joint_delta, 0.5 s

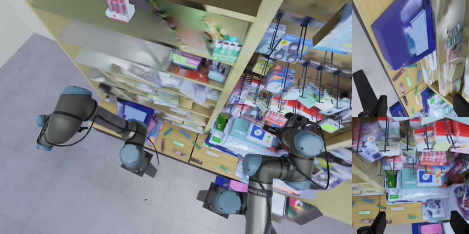R joints -72 -54 -111 -79 82 14, 374 -352 1020, 47 -1 -88, 2 -100 2, 87. L joints 16 -119 -109 -77 71 37, 100 740 586, 48 -42 -77, 81 -12 57, 88. Camera -68 -25 1875, 34 15 -93, 41 -91 0

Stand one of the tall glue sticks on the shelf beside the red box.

R535353429619536445500
